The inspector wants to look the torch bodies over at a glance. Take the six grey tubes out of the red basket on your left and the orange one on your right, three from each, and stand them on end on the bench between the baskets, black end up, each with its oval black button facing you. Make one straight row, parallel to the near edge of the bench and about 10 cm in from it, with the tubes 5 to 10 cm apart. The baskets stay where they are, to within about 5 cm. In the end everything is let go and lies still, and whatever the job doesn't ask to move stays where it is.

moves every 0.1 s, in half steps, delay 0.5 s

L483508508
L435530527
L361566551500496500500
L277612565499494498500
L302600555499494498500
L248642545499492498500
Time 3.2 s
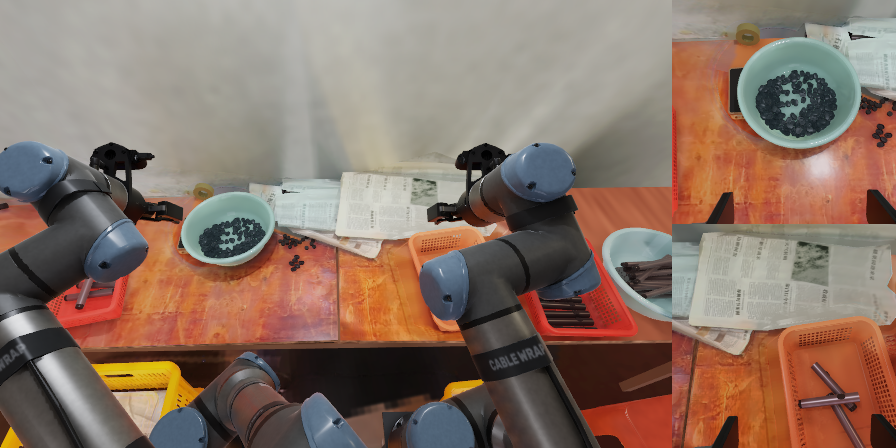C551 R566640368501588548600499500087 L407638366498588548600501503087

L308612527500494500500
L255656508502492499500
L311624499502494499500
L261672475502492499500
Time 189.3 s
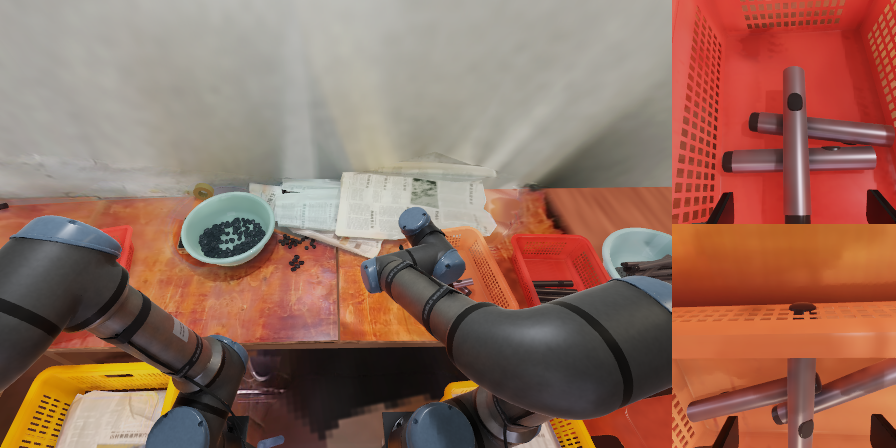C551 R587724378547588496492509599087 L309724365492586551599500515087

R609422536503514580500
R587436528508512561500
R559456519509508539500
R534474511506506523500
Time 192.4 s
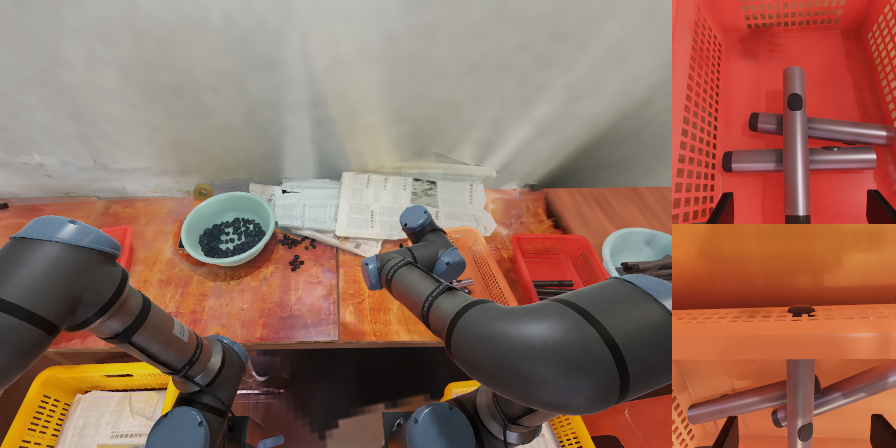C551 R585724378550586501492504600087 L309724365492586551599500515087

hold
hold
hold
hold
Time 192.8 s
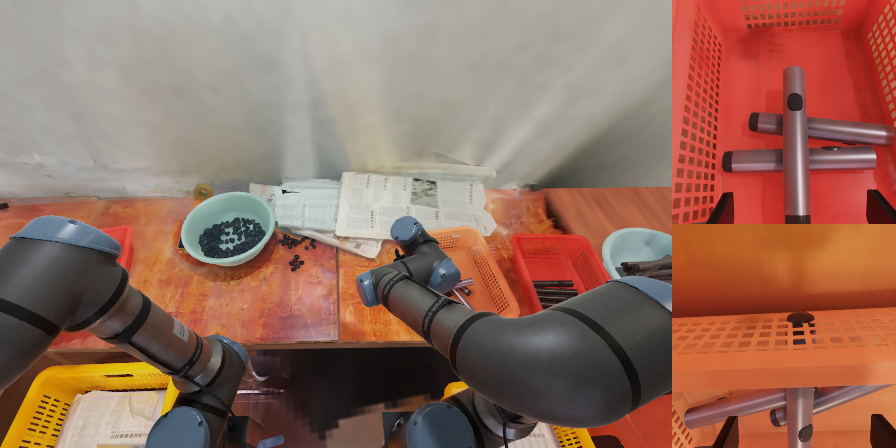C551 R585724377553585505491500600087 L309724365492586551599500515087

R503500500497502503500
R511500504488504510500
R519496508474506521500
R533492512459510538500
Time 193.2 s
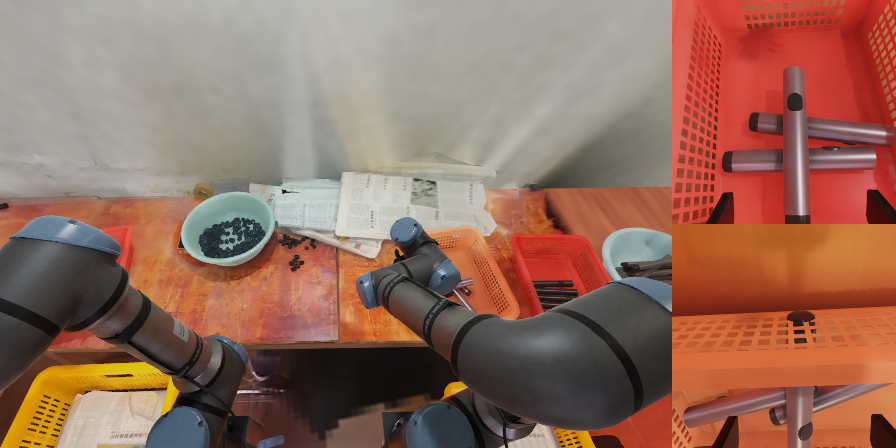C551 R585724377553584505490500600087 L309724365492586551599500515087

R549482519451512557500
R565468527451512573500
R583452533457514586500
R598436539467514596500
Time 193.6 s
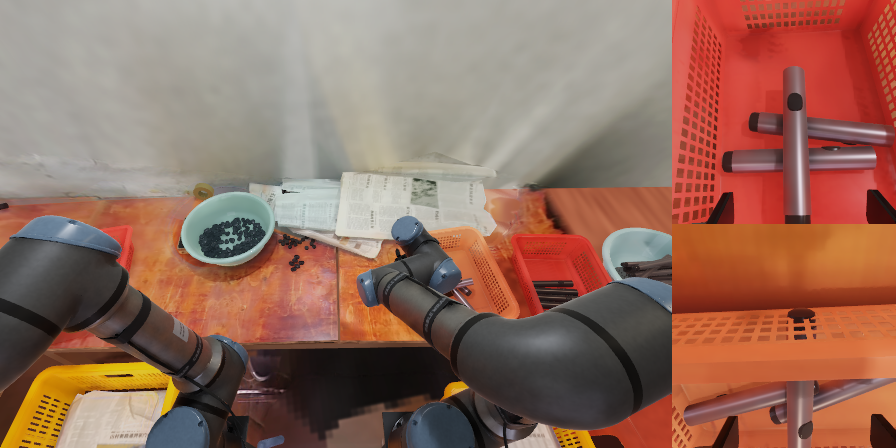C551 R586724378552586502491503600087 L309724365492586551599500515087

R610424540481514598500
R614418539495514592500
R607422534505514579500
R585436526508510558500
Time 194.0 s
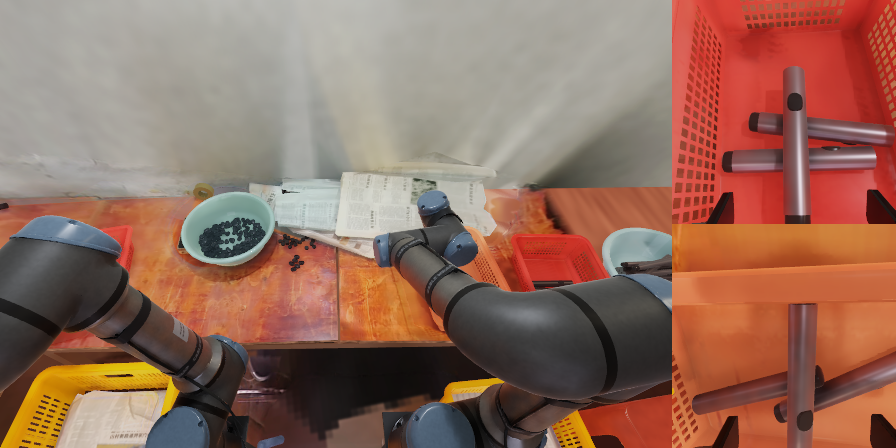C551 R592722380529594482493521597087 L309724365492586551599500515087

R559456516507508538500
R534474511505504522500
R518488506502502512500
R508496504502502506500
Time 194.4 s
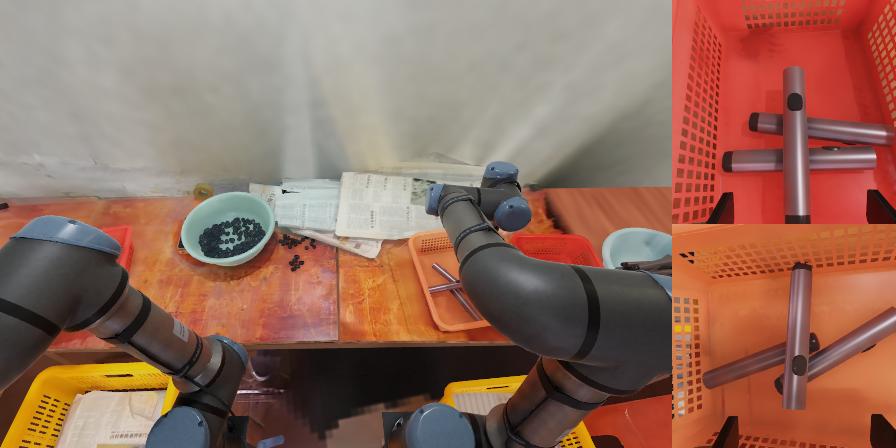C551 R605713385490596473489526596087 L309724365492586551599500515087

R501498502
hold
hold
hold
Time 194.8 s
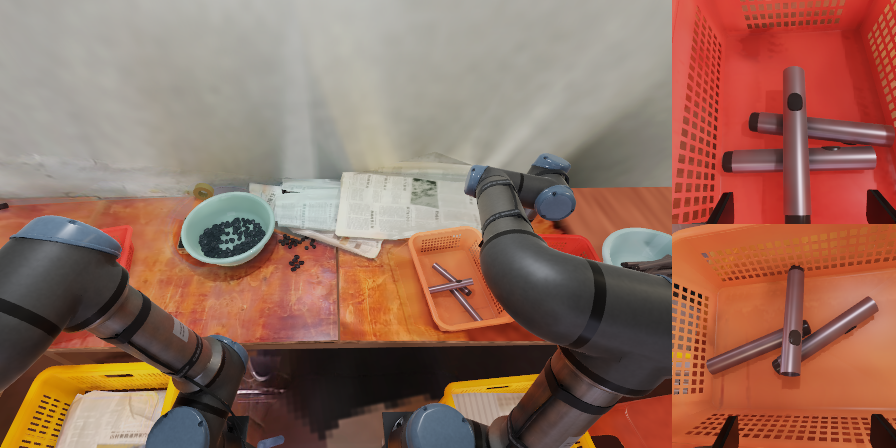C551 R612708386475594476488522597087 L309724365492586551599500515087

hold
hold
hold
hold
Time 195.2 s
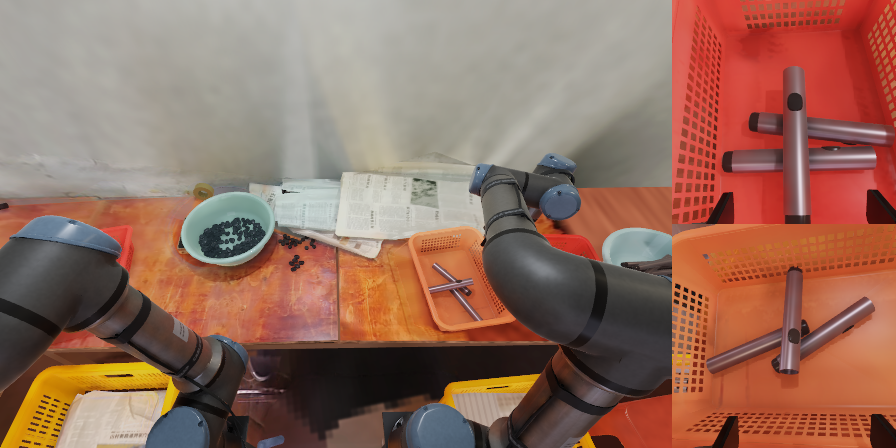C551 R612707387473593477488521597087 L309724365492586551599500515087

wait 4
R494506499497498497500
R477520493495496484500
R450540486492492468500
R423558478491490448500
R402572468496488428500
R393578463505486414500
R393574460518486405500
R402564461533486404500
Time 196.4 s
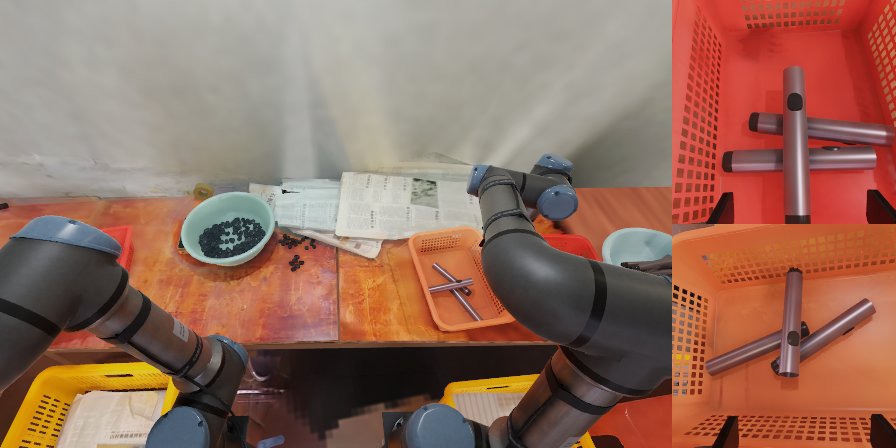C551 R611708386475594476488522597087 L309724365492586551599500515087

R414550467545486409500
R429534473554486420500
R445522480555488438500
R460512486546490455500
